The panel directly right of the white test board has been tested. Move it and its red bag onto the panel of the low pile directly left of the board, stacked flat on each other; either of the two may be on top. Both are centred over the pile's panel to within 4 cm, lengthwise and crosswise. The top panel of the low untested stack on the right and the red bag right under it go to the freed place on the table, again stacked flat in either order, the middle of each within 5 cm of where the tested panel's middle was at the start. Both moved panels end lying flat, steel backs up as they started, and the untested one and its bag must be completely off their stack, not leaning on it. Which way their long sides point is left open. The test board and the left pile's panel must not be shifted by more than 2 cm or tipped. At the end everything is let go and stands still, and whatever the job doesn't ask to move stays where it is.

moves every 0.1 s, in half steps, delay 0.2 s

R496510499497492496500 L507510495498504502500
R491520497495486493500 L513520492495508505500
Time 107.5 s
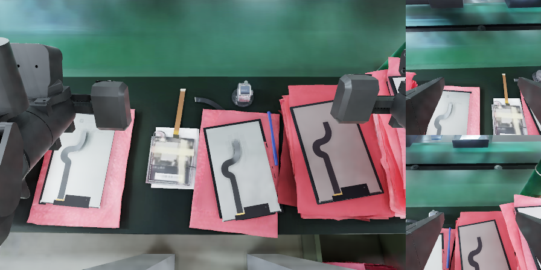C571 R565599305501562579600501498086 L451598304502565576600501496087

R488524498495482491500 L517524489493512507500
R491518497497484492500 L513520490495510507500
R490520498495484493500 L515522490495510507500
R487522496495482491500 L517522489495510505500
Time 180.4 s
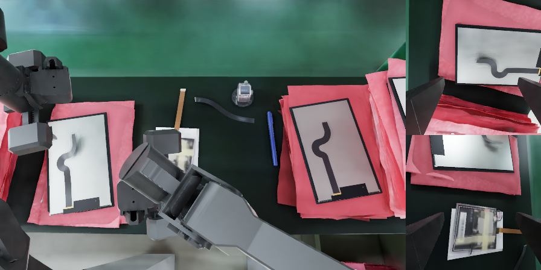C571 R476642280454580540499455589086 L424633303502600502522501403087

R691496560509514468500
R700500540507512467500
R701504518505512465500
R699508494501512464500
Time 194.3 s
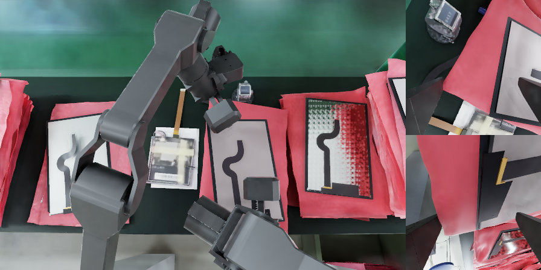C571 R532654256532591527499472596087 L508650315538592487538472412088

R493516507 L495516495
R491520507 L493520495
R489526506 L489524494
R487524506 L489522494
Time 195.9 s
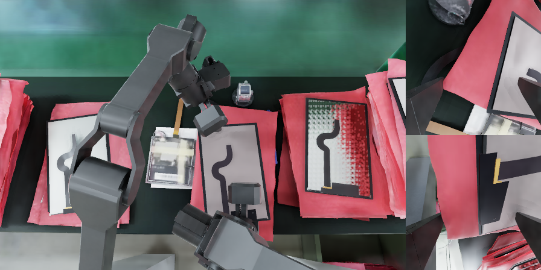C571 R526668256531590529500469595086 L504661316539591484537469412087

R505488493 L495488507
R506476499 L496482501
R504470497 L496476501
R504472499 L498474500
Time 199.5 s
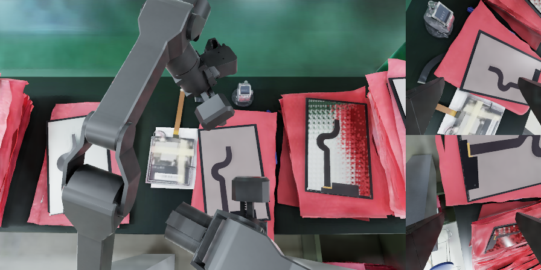C571 R526646255532590529500469595086 L505641312539591484537469412087

hold
hold
hold
hold
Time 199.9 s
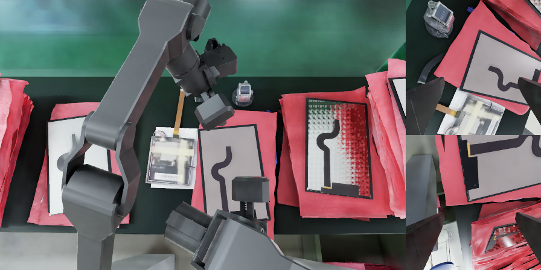C571 R526646255532590529500469595086 L505641312539591484537469412087

done
